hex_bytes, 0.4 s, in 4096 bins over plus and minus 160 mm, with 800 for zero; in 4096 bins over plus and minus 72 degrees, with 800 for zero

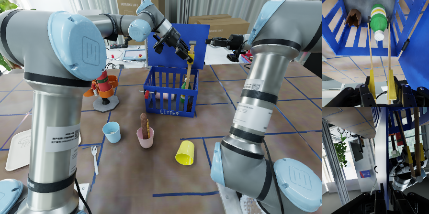R 231 320 833, -100 -2 9, -9 -20 -98, 13. L 141 369 745, 70 70 -11, 15 0 99, 43. Camera 651, -1 68 73, 100 2 0

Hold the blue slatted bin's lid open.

800800800800800800D857FD808800800800800F7F
